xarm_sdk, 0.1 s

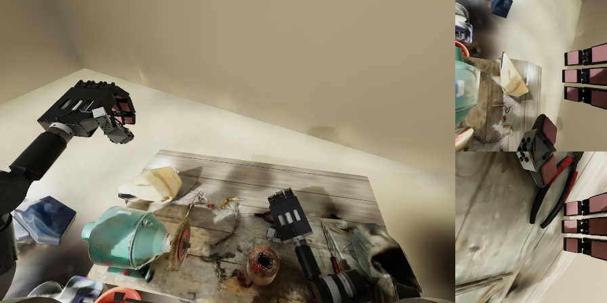R 546 -213 20, 48 64 -60, 82 -57 4, 63, tips -28 90 163, -20 158 184, -26 178 157, -23 198 130. L 603 298 440, 43 -84 -33, -82 -51 25, 65, tips -26 -97 159, -18 -165 176, -26 -185 150, -24 -204 122. Base. Camera 109 1 843, 71 0 -71, 0 -100 0
right.set_servo_cartesian([546.1, -213.2, 20.4, 176.3, -53.4, 57.8])
right.set_gripper_position(457)
right.move_thumb(-27.6, 90.3, 162.6)
right.move_index(-20.3, 158.4, 183.9)
right.move_middle(-25.6, 177.8, 156.8)
right.move_ring(-23.4, 197.8, 129.9)
left.set_servo_cartesian([602.6, 298.2, 439.5, 142.6, -65.8, -23.0])
left.set_gripper_position(451)
left.move_thumb(-25.7, -96.7, 159.0)
left.move_index(-18.0, -164.8, 175.7)
left.move_middle(-26.1, -185.3, 150.1)
left.move_ring(-24.5, -204.0, 121.9)
base.move(0.0, 0.0, 0.0)

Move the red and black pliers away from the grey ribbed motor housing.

right.set_servo_cartesian([543.9, -213.8, 19.9, 176.3, -53.3, 57.9])
right.set_gripper_position(604)
right.move_thumb(-28.7, 89.6, 163.2)
right.move_index(-3.3, 176.6, 199.8)
right.move_middle(-6.3, 200.0, 174.6)
right.move_ring(-4.7, 220.0, 146.2)
left.set_gripper_position(447)
left.move_thumb(-25.9, -96.7, 158.9)
left.move_index(-18.2, -164.7, 175.6)
left.move_middle(-26.2, -185.2, 150.0)
left.move_ring(-24.5, -203.9, 121.9)
